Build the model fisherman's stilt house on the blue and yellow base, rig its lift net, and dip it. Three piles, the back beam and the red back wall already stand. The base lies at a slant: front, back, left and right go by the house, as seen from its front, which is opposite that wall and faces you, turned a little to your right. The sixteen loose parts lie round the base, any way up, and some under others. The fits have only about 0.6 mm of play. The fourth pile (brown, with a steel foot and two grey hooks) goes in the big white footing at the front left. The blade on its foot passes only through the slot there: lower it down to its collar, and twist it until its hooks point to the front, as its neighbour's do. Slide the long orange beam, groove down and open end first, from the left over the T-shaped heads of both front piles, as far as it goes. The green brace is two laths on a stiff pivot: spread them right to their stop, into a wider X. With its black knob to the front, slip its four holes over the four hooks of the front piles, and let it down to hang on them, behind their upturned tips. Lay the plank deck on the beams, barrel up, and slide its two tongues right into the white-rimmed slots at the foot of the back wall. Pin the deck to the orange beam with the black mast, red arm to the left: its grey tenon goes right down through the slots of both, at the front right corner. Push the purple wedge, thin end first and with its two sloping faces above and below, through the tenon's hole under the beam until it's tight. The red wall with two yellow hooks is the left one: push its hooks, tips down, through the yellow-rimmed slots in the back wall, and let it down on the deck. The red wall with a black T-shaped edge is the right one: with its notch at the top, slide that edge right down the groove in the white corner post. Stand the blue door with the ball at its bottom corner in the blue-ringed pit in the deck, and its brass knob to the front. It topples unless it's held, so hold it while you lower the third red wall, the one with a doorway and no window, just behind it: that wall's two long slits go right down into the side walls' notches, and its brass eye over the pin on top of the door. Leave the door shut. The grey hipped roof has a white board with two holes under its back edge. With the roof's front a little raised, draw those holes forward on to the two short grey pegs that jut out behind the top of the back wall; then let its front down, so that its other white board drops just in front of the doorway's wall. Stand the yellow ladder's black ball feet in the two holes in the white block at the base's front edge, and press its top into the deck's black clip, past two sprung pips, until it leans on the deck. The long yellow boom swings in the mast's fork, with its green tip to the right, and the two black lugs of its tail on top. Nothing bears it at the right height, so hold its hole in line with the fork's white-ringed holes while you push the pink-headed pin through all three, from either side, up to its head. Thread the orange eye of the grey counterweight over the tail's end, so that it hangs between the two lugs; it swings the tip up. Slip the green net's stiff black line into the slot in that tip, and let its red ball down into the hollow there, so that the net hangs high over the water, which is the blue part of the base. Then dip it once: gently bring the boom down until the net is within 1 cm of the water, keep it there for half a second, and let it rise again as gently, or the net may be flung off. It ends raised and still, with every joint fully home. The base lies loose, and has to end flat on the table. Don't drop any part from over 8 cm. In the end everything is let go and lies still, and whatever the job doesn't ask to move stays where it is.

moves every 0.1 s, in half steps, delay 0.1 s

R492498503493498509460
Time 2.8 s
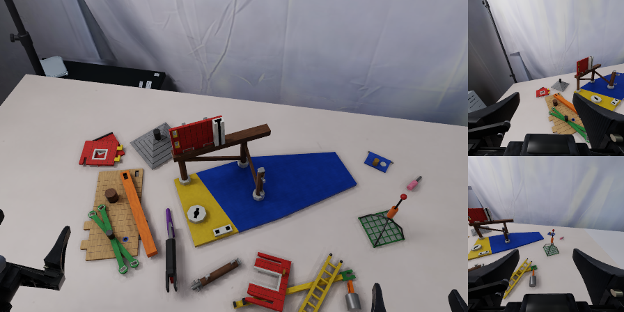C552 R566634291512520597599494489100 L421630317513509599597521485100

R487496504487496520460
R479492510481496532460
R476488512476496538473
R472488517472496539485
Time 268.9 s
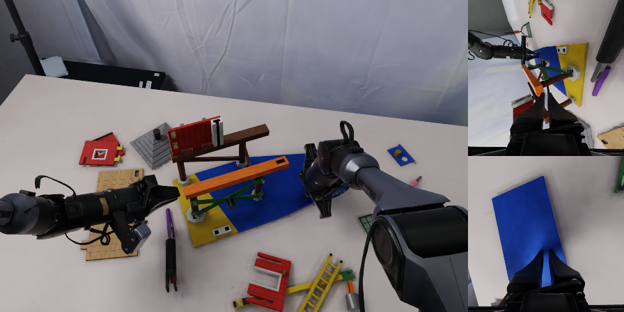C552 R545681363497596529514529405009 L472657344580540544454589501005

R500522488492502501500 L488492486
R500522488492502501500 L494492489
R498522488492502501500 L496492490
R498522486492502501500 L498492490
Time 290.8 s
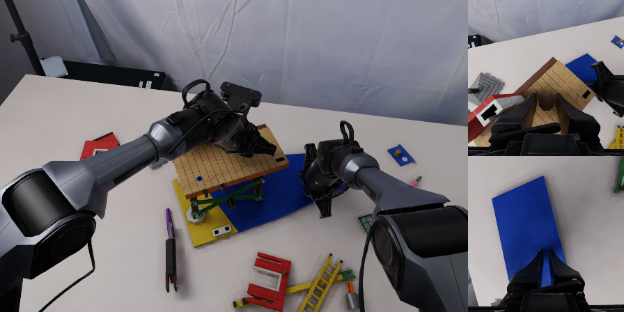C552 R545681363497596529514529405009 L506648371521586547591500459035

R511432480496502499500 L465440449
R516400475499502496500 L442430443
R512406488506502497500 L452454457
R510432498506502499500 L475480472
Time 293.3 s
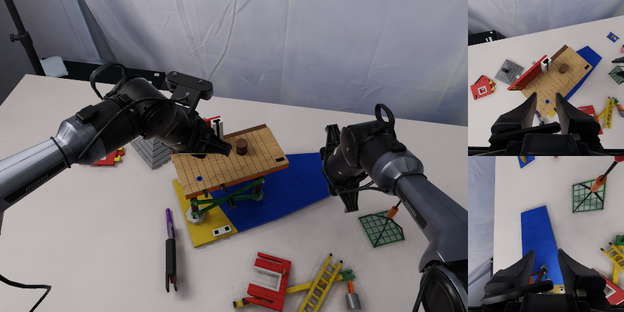C552 R551652352504593538515537408043 L483631356520587545592500460035

R496458474519492491500 L445486487502498498500
R489460471521490490500 L439490484
R486452464525488490500 L424490480502496498500
R488466476519490493500 L448490490
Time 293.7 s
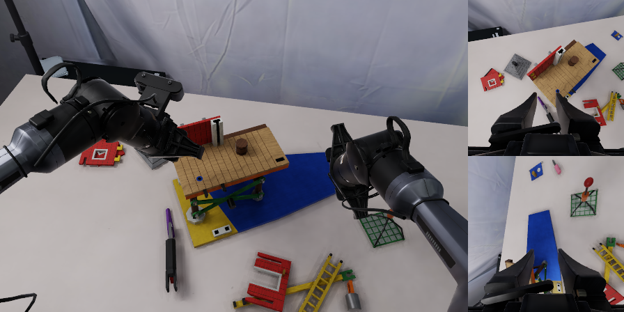C552 R552643347508588548520545413043 L472628353519587545593499462035

R483472481519486493500 L448492490504496497500
R475478484521482492500 L439494486504496497500
R468474481523480492500 L424496480503494495500
R474482488517484495500 L445496489504496497500
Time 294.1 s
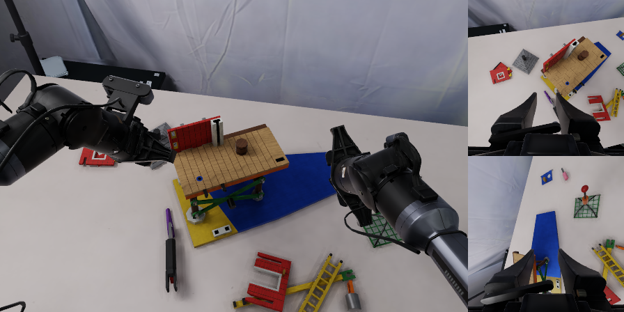C552 R550637343508581558527554420043 L461627349519587546594498466035

R468486491517482495500 L447496488506494497500
R460490490517478495500 L439498486508492497500
R449490488519476495500 L426500480508490497500
R460494492516480497500 L447498488506494497500
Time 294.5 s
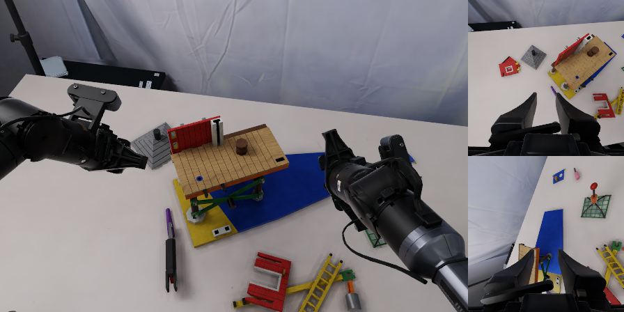C552 R545633341504575566535561429043 L450627345518586548596497471035

R456498493514478498500 L447500488508494497500
R448500492514474498500 L439502484510490496500
R440502490516472497500 L425504478510488496500
R452502494512478498500 L447502486508492499500
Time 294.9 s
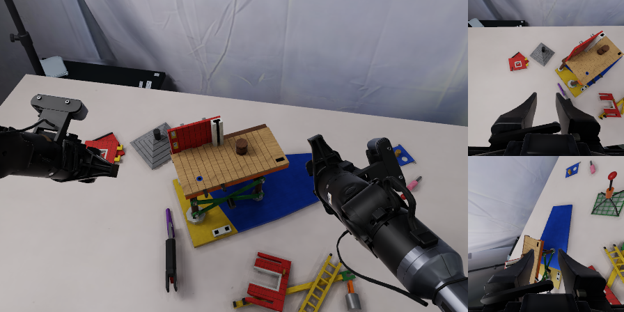C552 R540632341499570572542565437043 L441627342516584551597496476035

R448506492510476498500 L449502486510492498500
R440510490510472498500 L440502482512488498500
R429514487512468498500 L427504476514484500500
R445512489508476499500 L449502484512488500500
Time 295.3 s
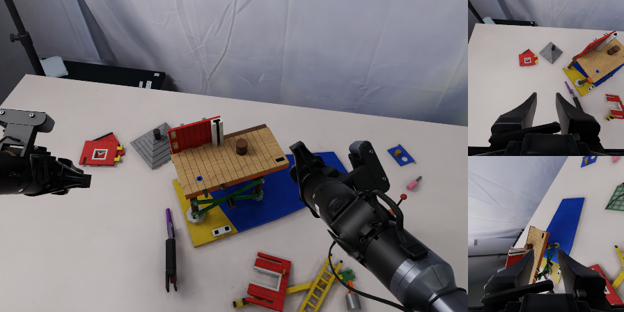C552 R532632340491565575549569447043 L430628338514582555598495483035

R443516487506474499500 L450504480514488502500
R437522484506470499500 L442508471519486503500
R424528482506466499500 L433510462521484505500
R441526486504474497500 L454506477515490504500
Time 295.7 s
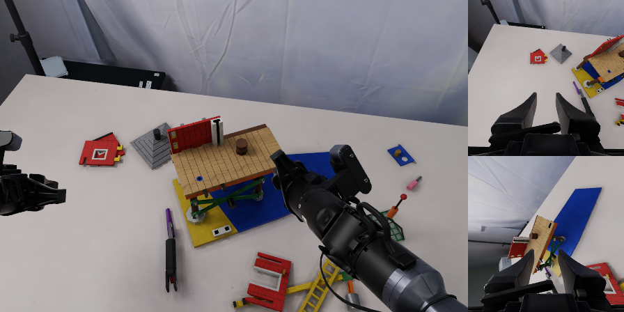C552 R522633338479560577556572459043 L419629331507577563600496493035

R438534482502472498500 L466510477515492506500
R429544475499468496500 L471514474515490506500
R425548474499466496500 L471518472513490506500
R420552469497464496500 L481510485509494505500
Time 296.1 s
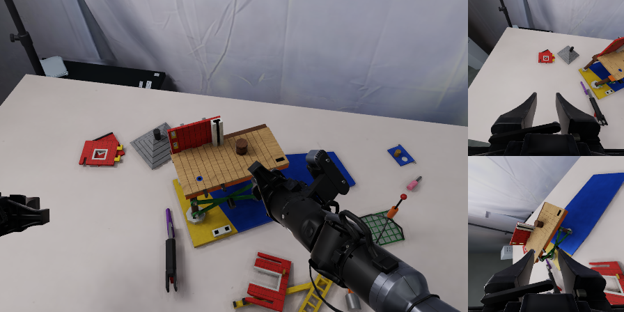C552 R513635336468558575562573470043 L413632325502573568600499499035

R419556465496462499500 L489502498507498503500
R423558462496464499500 L495496505
R424564460495462497500 L495496507
R426568460495464497500 L495496507
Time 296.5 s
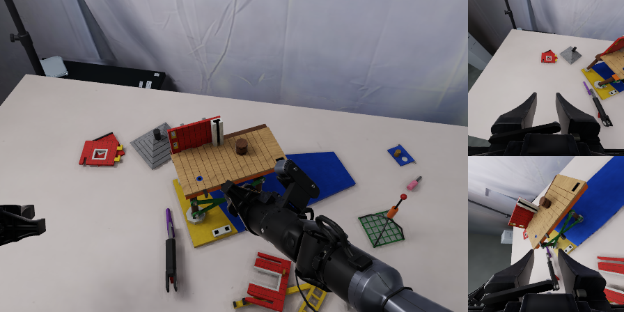C552 R501641332455559567567572482043 L411633323500571571600500500035

R428570457493464497500 L497494507
R430572457491466497500 L497496505
R434574456491466497500 L499498504
R434576454491464495500
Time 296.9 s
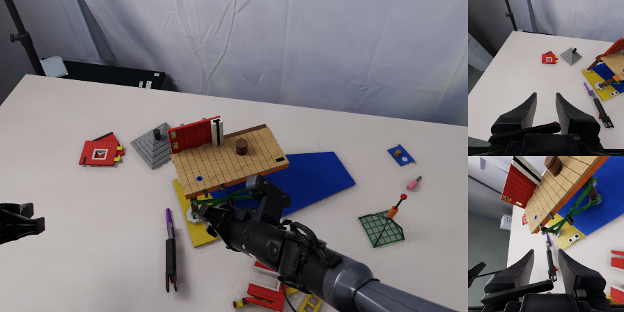C552 R490651327445562557570571491043 L411632324499570572600500501035

R452554465493474497500
R454556469493476497500
R455556475494478499500
R453558475494478499500
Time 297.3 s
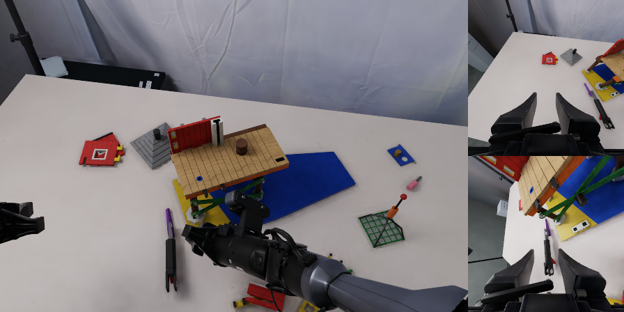C552 R483660322440565546572569498043 L411632324499569572600501501035

R458552477494480499500
R466536481496486501500
R472530488498490500500
R473526494498492500500
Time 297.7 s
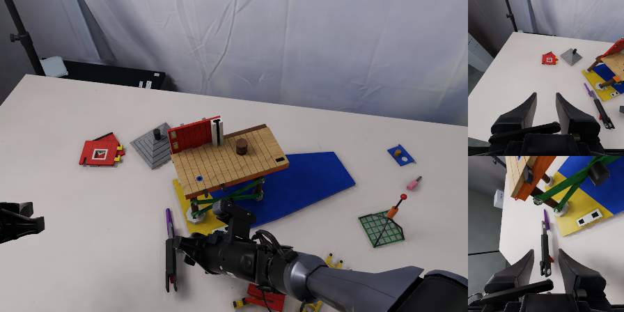C552 R479667320437567540573568500043 L411632324499569572600501501035

R473524498498494502500
R475522498
R477522498
R479520497
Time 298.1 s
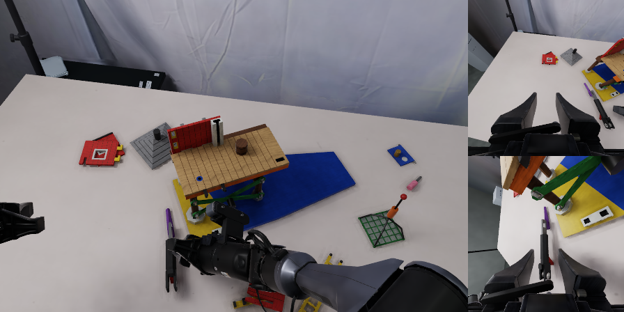C552 R476670321437567538573568502043 L411632324499570572600500501035

R479520497
R479518497
R483514495
R487510494
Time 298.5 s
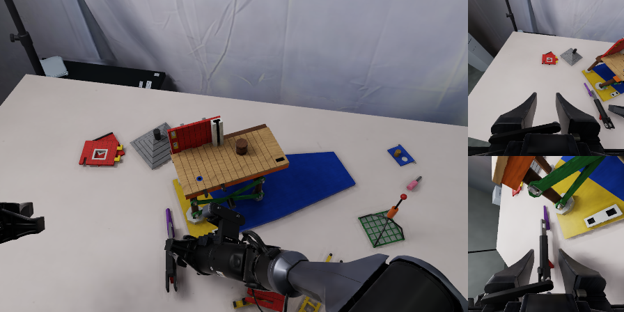C552 R474673322437567538573568502043 L411632324499570572600500501035

R489508494
R491506493
R491506493
R490506491
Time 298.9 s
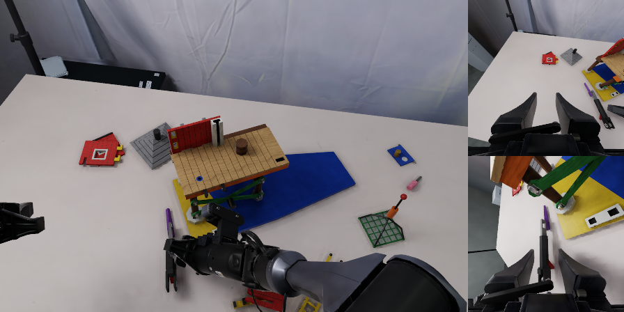C552 R474673322436567538573568502043 L411632324499570572600500501035

R491506493
R495504497
hold
hold
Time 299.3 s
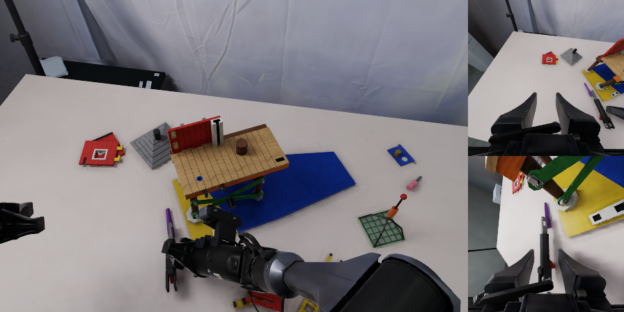C552 R472674321436567537573569503043 L411632324499570572600500501035

hold
R488506504502498502500
R481512509
R477512510505498503500
R485508507
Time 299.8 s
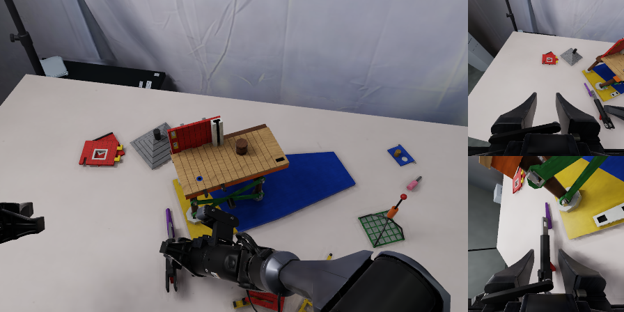C552 R471675322435566537572569504043 L411632324499570572600500501035

R487508506
R489508506
R487510508
R489510508
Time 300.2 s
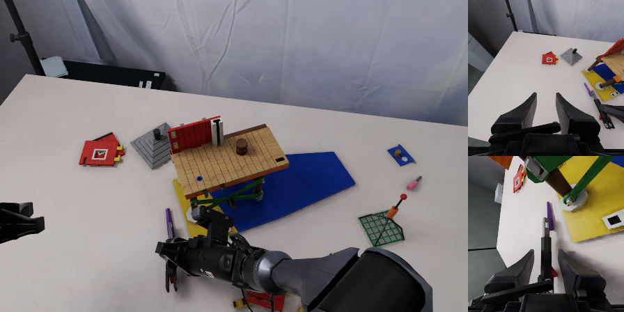C552 R468677323434565538572570505043 L411632324499570572600500501035

R487510506
R490508504
R494504503
hold
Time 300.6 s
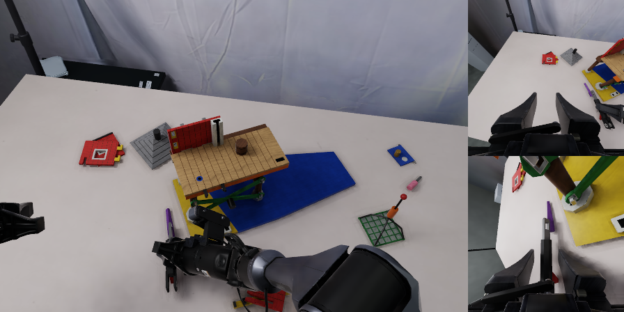C552 R467678324434565538572570505043 L411632324499570572600500501035

hold
hold
hold
R500500500500500502460
R500500500500500502460
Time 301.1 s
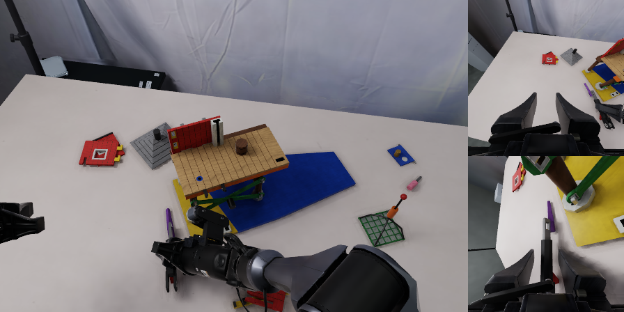C552 R466678324434565538572570505036 L411632324499570572600500501035

R500500500500500500471
R502502498498500500482
R502500498498500500482
R502500498500500500482
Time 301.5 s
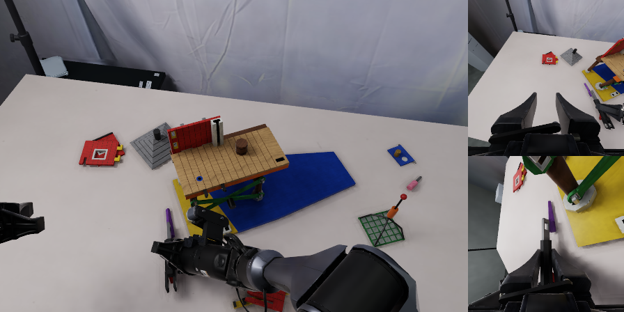C552 R466678324433564538571570505019 L411632324499570572600500501035

hold
hold
hold
hold
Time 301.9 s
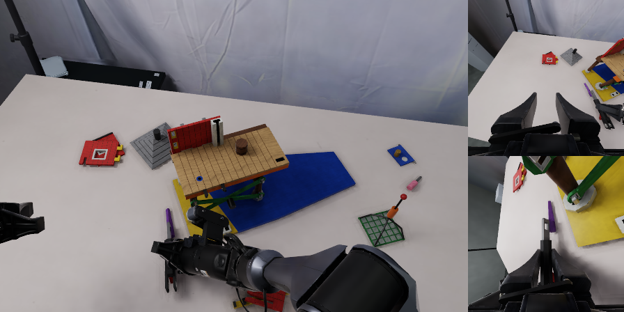C552 R466678324433564538571570505019 L411632324499570572600500501035

R504472499
R506444501
R504412513505506503490
R505394528509512507490
R507376541514518510490
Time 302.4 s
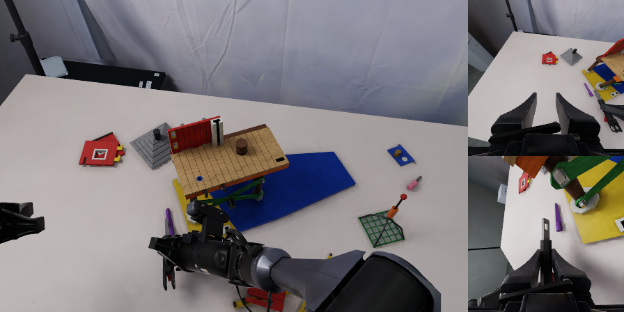C552 R466670323433564538570571505019 L411632324499570572600500501035

R508362547515522516490
R514356548515524518490
R520354547515524520490
R528356546515526520490
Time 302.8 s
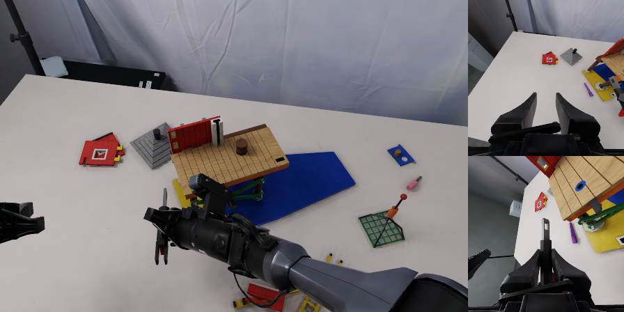C552 R467650329432555549565576504019 L411632324499570572600500501035

R534356543515528520490
R543356539512530522490
R551356536510530523490
R560358531510530525490
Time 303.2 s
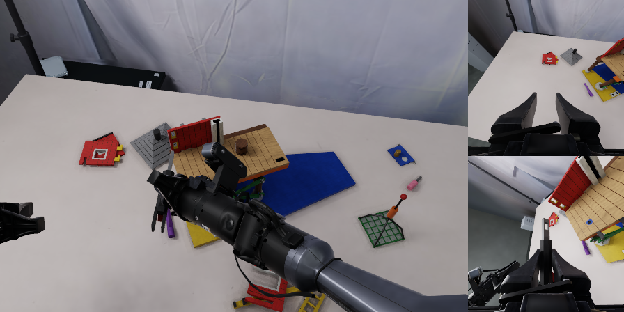C552 R471628335435543562556583502019 L411632324499570572600500501035

R565360528508530525490
R573364522505532528490
R578368519503534528490
R588374516501534530490
